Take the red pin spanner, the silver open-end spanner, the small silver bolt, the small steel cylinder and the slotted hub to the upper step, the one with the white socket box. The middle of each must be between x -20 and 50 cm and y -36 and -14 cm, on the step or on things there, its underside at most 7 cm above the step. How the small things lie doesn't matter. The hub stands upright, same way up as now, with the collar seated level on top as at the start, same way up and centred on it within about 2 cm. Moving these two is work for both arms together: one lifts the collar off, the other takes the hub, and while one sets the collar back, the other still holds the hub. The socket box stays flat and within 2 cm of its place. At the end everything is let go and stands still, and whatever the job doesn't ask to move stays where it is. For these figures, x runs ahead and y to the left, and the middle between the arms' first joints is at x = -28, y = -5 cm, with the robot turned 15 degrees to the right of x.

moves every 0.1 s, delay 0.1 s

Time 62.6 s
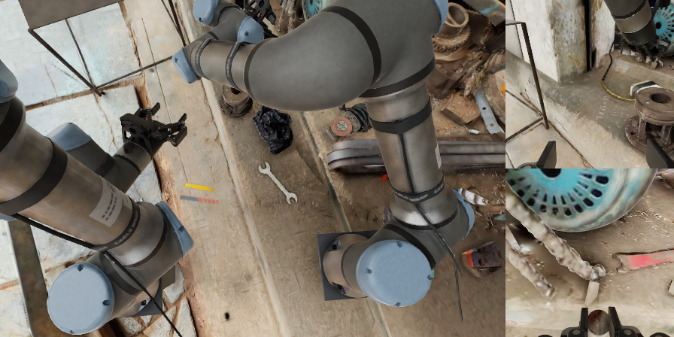C576 R528705411566571525536500407021 L453691342536537585592500461081

R436523514500521499490
R455533509500515500490
R470543506500510500490
R483546503500506500490
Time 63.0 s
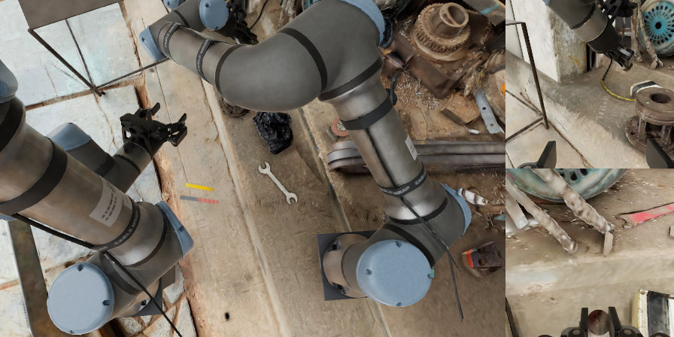C576 R512710415570571513519500402021 L453691342536537585592500461081

R491547501500503500490
R495539500
R498531500
R499521500500500500517
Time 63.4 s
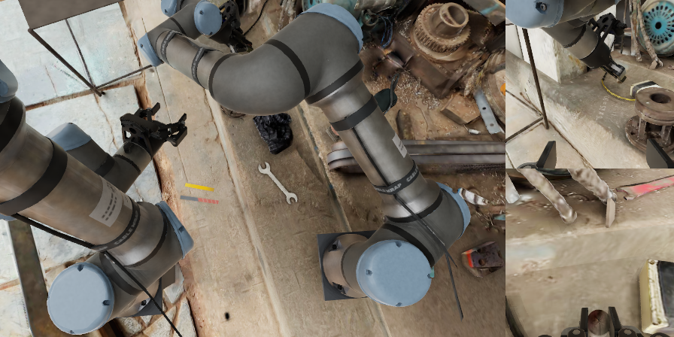C576 R509721416570571511515500401021 L453691342536537585592500461081

R499513500500500500517
R499507500500500500517
R499504500500500500517
R500503500500500500516
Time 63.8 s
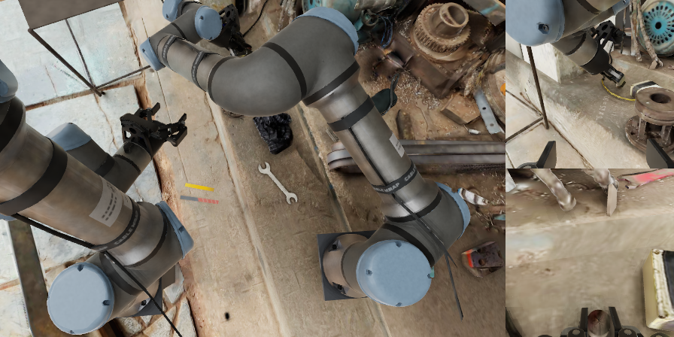C576 R509724416570571511515500401028 L453691342536537585592500461081

R500503500
R500502500
hold
hold
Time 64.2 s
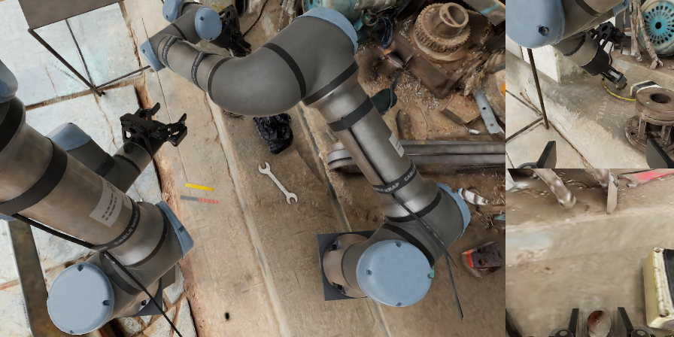C576 R509725416570571511515500401038 L453691342536537585592500461081

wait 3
R497494500
R493488499
R488473498
R483459497
R488449497501502502500
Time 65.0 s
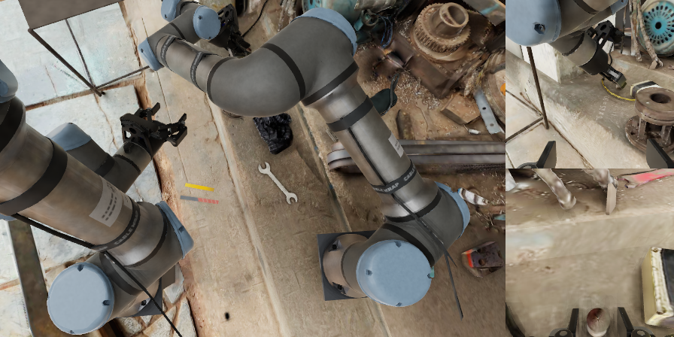C576 R507723415570570510515499401038 L453691342536537585592500461081

R494444496502504504500
R509452492504510511500
R523461487507516517500
R540472481511524526500
